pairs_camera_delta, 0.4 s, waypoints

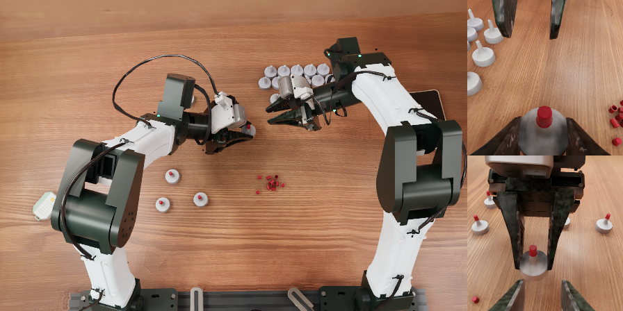R 83 -86 853, -89 25 38, -12 -93 34, 27. L 28 -54 892, 90 6 44, 12 93 -36, 32. Camera 911, -3 -32 -95

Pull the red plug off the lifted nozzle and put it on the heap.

R: position x=+0 y=+1 z=-1 rotation rx=+0.4 ry=+0.0 rz=+0.0 grip=-1 | L: position x=+10 y=-6 z=+6 rotation rx=+0.7 ry=-0.7 rz=-0.6 grip=-12
